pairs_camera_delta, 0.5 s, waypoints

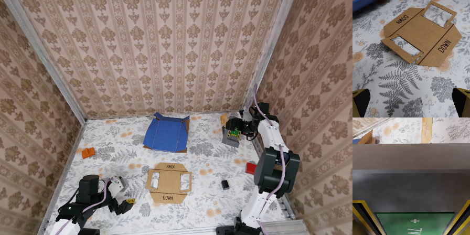R 318 64 906, -36 16 92, 91 30 30, 82. L -221 335 751, 64 7 76, 59 58 -56, 93. Camera 896, -1 -67 -74

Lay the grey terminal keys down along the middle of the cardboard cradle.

R: position x=-130 y=+67 z=-50 rotation rx=-7.9 ry=-7.1 rz=-36.9 grip=-37 | L: position x=+0 y=+0 z=+0 rotation rx=-0.1 ry=+0.0 rz=+0.0 grip=+1
